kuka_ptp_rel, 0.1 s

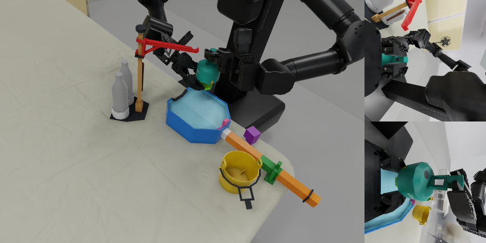R joints -35 -29 68 -95 -18 6 54, 251 138 164, -37 83 -42, 91 42 2, 54. L joints -19 73 -41 -111 48 -13 -76, 252 135 323, -37 -89 -27, -92 38 0, 20. Camera 989 687 865, -52 -46 -72, -75 65 13

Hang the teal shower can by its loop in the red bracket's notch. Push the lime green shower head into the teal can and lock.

R: PTP_REL {A1 0.06, A2 0.07, A3 0.05, A4 0.23, A5 0.07, A6 -0.11, A7 0.00}
R: GRIP(75.2)
L: PTP_REL {A1 -0.03, A2 0.01, A3 -0.05, A4 -0.07, A5 0.13, A6 -0.12, A7 0.02}
L: GRIP(0.0)
